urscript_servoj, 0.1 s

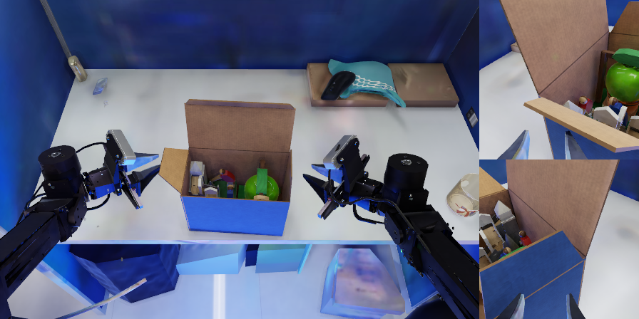R joints 3 79 51 5 -43 -17, 396 -165 217, 64 70 -31, 74 -67 0, 27. L joints -2 100 63 17 58 23, 449 151 200, 48 -86 -18, -87 -48 -6, 24. Camera -6 3 854, 57 -3 -82, -6 -100 0
servoj([0.0575, 1.3741, 0.8917, 0.0916, -0.7515, -0.2950]) # right
rq_move(177) # right
servoj([-0.0299, 1.7405, 1.0921, 0.2995, 1.0061, 0.3962]) # left
rq_move(186) # left

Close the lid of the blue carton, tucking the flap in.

servoj([0.0591, 1.3742, 0.8890, 0.0900, -0.7518, -0.2959]) # right
rq_move(180) # right
servoj([-0.0305, 1.7610, 1.0779, 0.2035, 1.0386, 0.4048]) # left
rq_move(185) # left
